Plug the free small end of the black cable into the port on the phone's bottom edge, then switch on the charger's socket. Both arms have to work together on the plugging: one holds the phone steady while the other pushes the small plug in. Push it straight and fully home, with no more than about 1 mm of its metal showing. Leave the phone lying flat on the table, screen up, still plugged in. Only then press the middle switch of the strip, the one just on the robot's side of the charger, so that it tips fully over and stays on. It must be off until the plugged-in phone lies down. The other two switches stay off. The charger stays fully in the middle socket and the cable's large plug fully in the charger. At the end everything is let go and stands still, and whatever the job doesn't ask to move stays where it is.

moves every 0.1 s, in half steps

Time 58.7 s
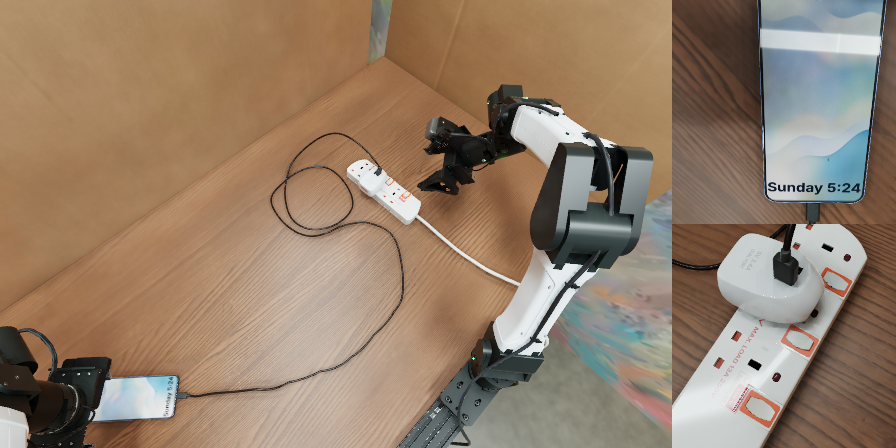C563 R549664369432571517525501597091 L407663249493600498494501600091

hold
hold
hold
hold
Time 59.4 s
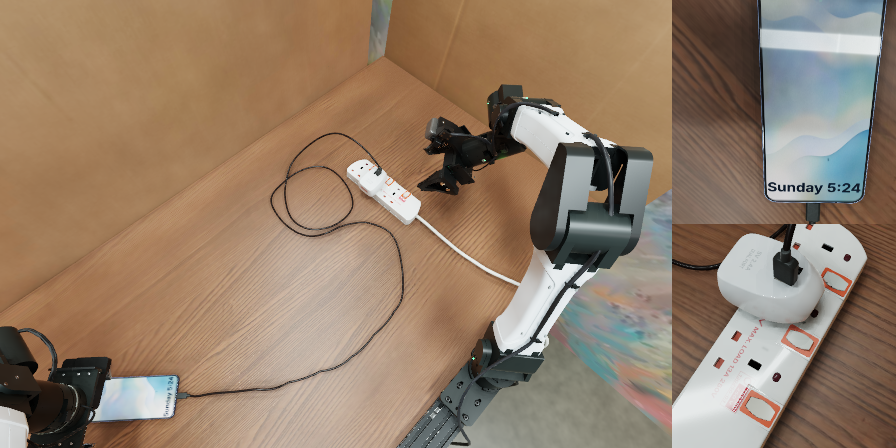C563 R549664369432571517525501597091 L407663249493600498494501600091

done
